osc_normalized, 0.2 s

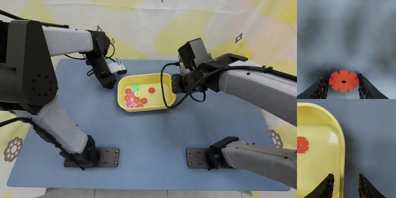R 267 -102 76, 37 19 -91, 11 -98 -16, 31. L 319 208 14, -3 1 -100, -81 -59 1, 37. Camera -13 7 538, 44 2 -90, 1 -100 -2

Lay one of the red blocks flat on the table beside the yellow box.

[0.021, 0.016, -0.036, 0.000, 0.000, 0.000, 0.36, 0.011, -0.005, -0.001, -0.007, -0.009, -0.003, 0.00]
